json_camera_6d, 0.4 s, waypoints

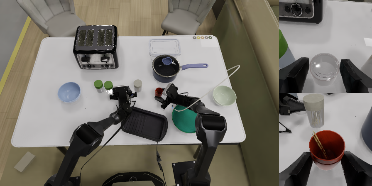R 120 9 1042, -70 -19 68, 58 -72 39, 44. L -102 -26 1070, -11 -57 81, 99 -10 6, 46. Camera 975, 1 -45 -89
{"right": {"position": [0.120, 0.009, 1.042], "rotation": [-0.414, -0.669, -0.618, 0.576, -0.718, 0.391], "gripper": 0.044}, "left": {"position": [-0.102, -0.026, 1.070], "rotation": [-0.051, -0.813, -0.580, 0.993, -0.103, 0.057], "gripper": 0.046}}

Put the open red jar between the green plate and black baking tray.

{"right": {"position": [0.119, 0.009, 1.042], "rotation": [-0.415, -0.669, -0.617, 0.575, -0.718, 0.392], "gripper": 0.000}, "left": {"position": [-0.093, -0.038, 1.060], "rotation": [-0.005, -0.795, -0.606, 0.999, -0.035, 0.038], "gripper": 0.002}}
